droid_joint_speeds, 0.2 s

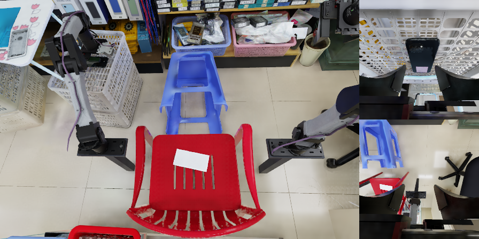R joints -10 85 111 -88 -6 -9, 273 -438 758, 48 1 -88, 0 -100 -1, 87. L joints 13 145 129 -73 0 110, 485 540 464, 1 1 -100, -99 13 -1, 86. Camera -255 0 1281, 42 8 -90, 3 -100 -7

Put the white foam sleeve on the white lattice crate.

[0.00, 0.00, 0.00, 0.00, 0.00, 0.00, 0.00, 0.00, -0.01, -0.03, 0.01, 0.00, 0.00, 0.00]
